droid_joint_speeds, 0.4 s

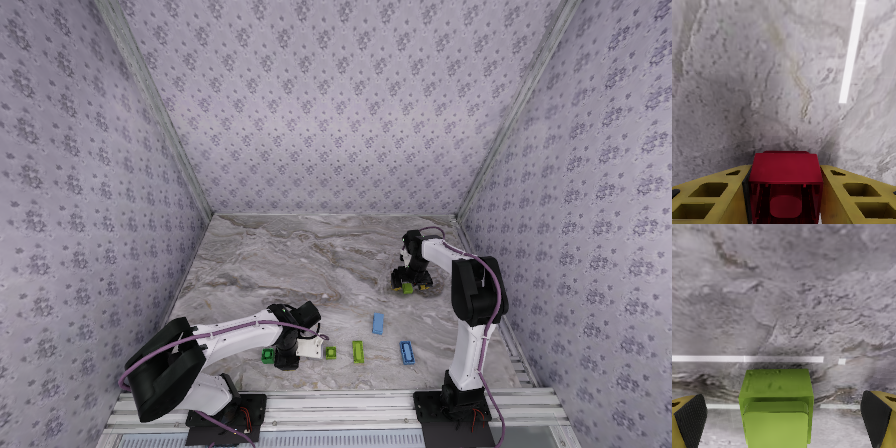R joints 7 116 80 -55 -1 4, 362 -260 16, -2 0 -100, 3 -100 0, 79. L joints -52 82 41 -49 1 39, 128 149 18, -2 1 -100, -100 -3 2, 31. Camera -119 37 875, 68 -3 -73, -2 -100 3

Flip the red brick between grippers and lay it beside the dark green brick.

[0.00, 0.00, 0.00, 0.00, 0.00, 0.00, 0.19, 0.00, 0.00, 0.01, -0.01, 0.00, 0.00, 0.73]
